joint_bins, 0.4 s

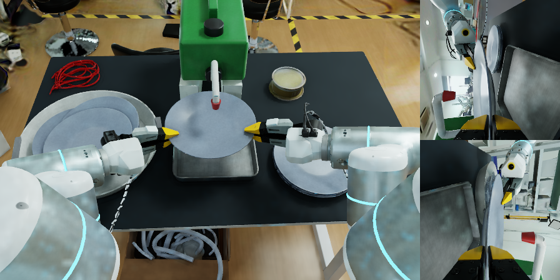R joints -80 86 -50 132 -9 76 -125, 660 -87 135, 30 91 -30, 11 28 95, 3. L joints 69 92 51 132 16 83 129, 654 111 129, 44 -87 -24, -11 21 -97, 3. Camera 57 38 845, 63 -2 -78, -2 -100 1

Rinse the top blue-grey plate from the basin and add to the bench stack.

126 130 128 127 129 124 127 0 123 127 130 126 138 130 121 0
